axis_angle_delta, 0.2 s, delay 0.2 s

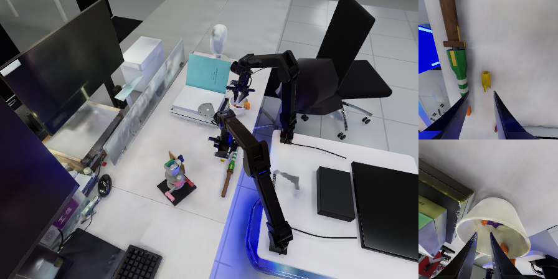R 305 -414 71, 13 29 -95, -89 -39 -24, 22. L 295 -52 56, -1 8 -100, 100 -2 -2, 40. Camera 201 627 1023, 16 -60 -79, -97 -26 0

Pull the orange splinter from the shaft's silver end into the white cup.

right position: -0.5 0.4 2.5; rotation: 0.92 0.24 -0.32 1.6; gripper: 2.3
left position: -2.5 -0.2 0.7; rotation: -0.37 -0.89 -0.27 0.9; gripper: 4.1
